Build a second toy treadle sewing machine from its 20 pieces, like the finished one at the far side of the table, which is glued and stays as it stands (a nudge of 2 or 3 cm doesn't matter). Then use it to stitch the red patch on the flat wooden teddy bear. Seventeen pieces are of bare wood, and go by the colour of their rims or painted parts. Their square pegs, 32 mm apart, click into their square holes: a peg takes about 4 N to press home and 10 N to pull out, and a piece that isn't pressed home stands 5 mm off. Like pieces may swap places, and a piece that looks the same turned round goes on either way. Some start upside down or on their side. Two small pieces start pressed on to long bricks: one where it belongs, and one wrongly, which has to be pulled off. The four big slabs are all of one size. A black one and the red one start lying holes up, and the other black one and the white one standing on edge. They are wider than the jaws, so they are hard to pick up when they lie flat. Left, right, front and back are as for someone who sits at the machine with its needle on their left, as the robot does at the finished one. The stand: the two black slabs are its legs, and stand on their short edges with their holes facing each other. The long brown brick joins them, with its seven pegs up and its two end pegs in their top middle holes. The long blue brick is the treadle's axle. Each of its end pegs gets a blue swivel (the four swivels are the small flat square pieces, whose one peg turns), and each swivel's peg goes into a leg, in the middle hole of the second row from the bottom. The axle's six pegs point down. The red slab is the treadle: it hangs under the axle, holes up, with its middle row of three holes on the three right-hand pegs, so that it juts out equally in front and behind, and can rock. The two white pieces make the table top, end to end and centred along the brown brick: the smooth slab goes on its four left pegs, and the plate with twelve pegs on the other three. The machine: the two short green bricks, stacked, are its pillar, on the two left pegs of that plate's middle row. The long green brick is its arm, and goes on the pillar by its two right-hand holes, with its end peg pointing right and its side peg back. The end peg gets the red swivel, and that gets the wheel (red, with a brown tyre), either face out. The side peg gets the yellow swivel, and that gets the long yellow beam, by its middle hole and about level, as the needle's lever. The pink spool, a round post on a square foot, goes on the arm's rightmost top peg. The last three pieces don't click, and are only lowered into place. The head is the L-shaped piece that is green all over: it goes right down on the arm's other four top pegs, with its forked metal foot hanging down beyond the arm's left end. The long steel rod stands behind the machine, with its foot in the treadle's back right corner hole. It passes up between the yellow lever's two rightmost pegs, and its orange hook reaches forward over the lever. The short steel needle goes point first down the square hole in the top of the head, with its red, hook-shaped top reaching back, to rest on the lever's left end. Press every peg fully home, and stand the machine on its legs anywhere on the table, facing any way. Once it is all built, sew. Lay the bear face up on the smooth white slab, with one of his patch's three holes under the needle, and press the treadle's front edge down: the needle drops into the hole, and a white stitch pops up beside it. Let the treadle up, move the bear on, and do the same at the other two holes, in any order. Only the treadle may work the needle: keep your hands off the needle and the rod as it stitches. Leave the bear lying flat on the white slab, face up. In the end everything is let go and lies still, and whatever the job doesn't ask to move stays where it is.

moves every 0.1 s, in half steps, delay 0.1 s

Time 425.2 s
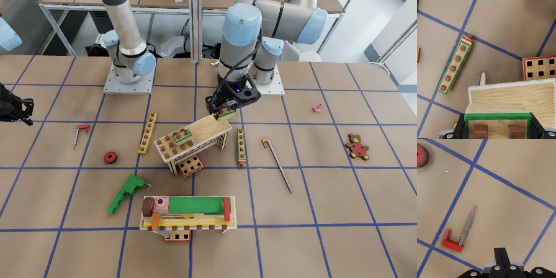C560 R346652350500600500414500449000 L519633351500600500410500456064

L452502484500496500490
L456502484
L456502484
L456504484500496500490
L454504484
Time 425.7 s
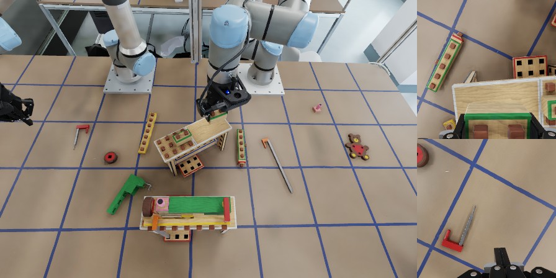C560 R346652350500600500414500449000 L513633349499600500411499454064

L454504484
L454504484502496500490
L452502484
L452502484502496500490
L456502486
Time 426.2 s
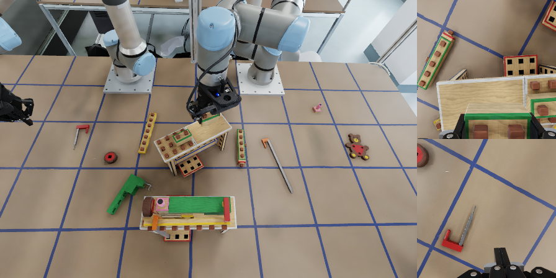C560 R346652350500600500414500449000 L506633347499600500412499453064

L456504486500496500490
L456504484
L454506484
L454506484500496498490
L454506484
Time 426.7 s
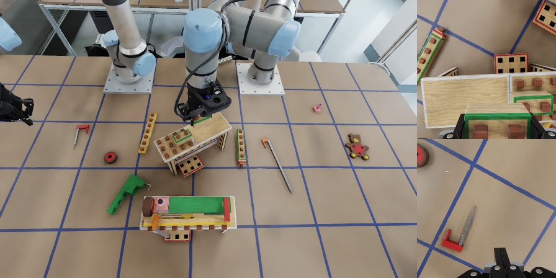C560 R346652350500600500414500449000 L499633345499600500413499451064

L454506484
L456506484500496500490
L460506486
L468506488
L472510490
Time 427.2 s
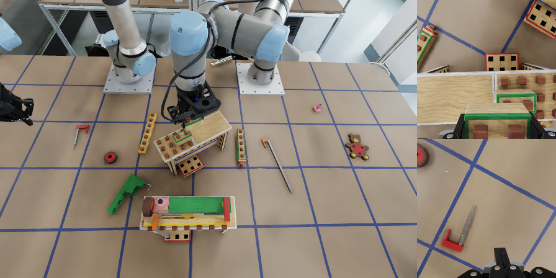C560 R346652350500600500414500449000 L492634342499600499414499449064

L476514492
L480518494
L482520494502498500490
L482520494
L484520494
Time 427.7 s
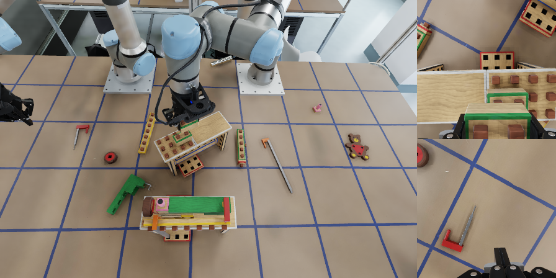C560 R346652350500600500414500449000 L489635341499600500414499449064

L484518494
L486518494
L488516494
L490516494
L490514496
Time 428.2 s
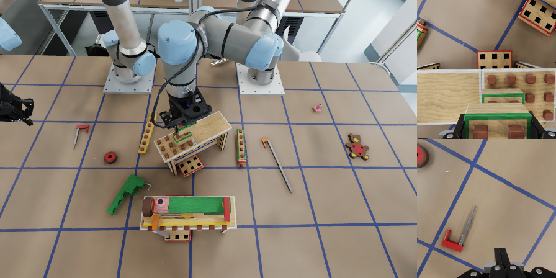C560 R346652350500600500414500449000 L487637341499600500414500448064

L490512496
L492512496
L492510496
L492510496
L492510496
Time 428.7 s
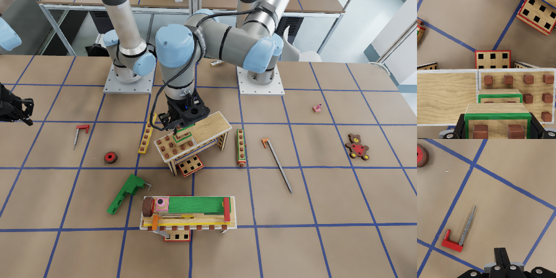C560 R346652350500600500414500449000 L486639340499600500414500448064

L492510496500498500490
L494510498
L494510498
L494510498
L494510498
